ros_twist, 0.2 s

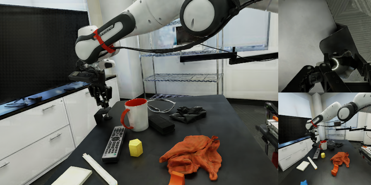R 738 -353 75, 4 -7 -100, 88 -46 6, 49. Camera 409 415 349, 18 -94 -28, -98 -15 -14

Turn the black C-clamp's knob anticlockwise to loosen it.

twist: {linear: {x: 0.000, y: 0.003, z: 0.000}, angular: {x: -0.07, y: 0.11, z: 1.79}}
gripper: {position: 0.009}
